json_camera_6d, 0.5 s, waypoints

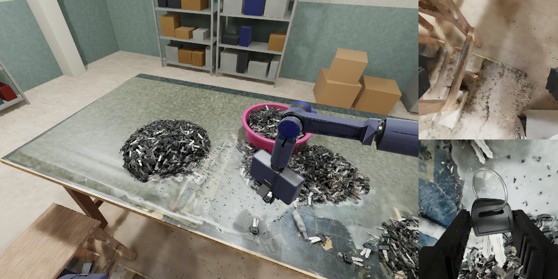R 191 186 649, 1 75 66, -62 -51 59, 28. L -440 522 767, -2 30 95, 100 -1 2, 82. Base. Camera 670, 1 -75 -66
{"right": {"position": [0.191, 0.186, 0.649], "rotation": [-0.783, 0.419, -0.461, -0.622, -0.509, 0.595], "gripper": 0.028}, "left": {"position": [-0.440, 0.522, 0.767], "rotation": [-0.012, -0.954, 0.301, 1.000, -0.006, 0.020], "gripper": 0.082}, "base": [0.000, 0.000, 0.000]}

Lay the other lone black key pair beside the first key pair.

{"right": {"position": [0.111, 0.218, 0.616], "rotation": [-0.425, 0.605, -0.674, -0.905, -0.286, 0.314], "gripper": 0.016}, "left": {"position": [-0.440, 0.522, 0.767], "rotation": [-0.011, -0.954, 0.301, 1.000, -0.006, 0.019], "gripper": 0.082}, "base": [0.000, 0.000, 0.000]}
